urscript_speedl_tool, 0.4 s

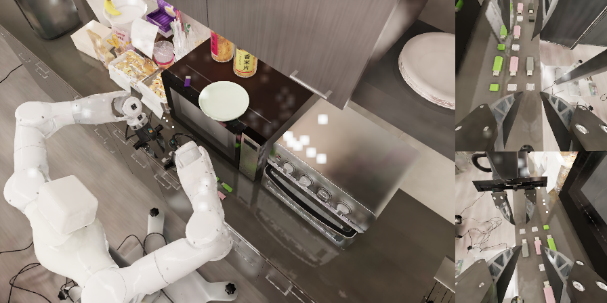R -210 1150 655, -36 80 47, 78 -1 62, 32. L -289 1203 701, 37 87 -33, -67 0 -75, 32. Camera 1242, 0 86 51, 100 0 0

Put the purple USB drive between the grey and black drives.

speedl(in_tool([0.090, 0.022, -0.072, -0.15, 0.01, 0.17]), a=5) # right
rq_move(144) # right
speedl(in_tool([0.001, 0.000, -0.011, 0.00, 0.00, 0.00]), a=5) # left
rq_move(145) # left
